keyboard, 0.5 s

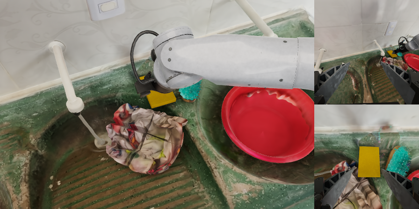R 5 661 435, -13 93 35, 93 0 36, 70. L -324 394 131, -6 58 81, 100 -2 8, 83. Camera 729, 0 86 50, 100 0 0

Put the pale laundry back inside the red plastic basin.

R> a14 r19 s96 k2 q5 l1 x35
